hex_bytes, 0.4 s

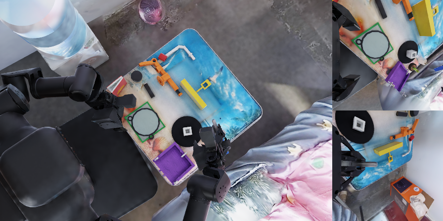R 208 1319 83, 17 69 71, 91 -38 16, 14. L -167 1384 127, 47 84 -29, -7 -30 -95, 105. Camera 1497, 0 99 12, 100 0 0

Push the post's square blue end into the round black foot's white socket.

8307DF7827C18D68ABFFF8808579027367AF88E000
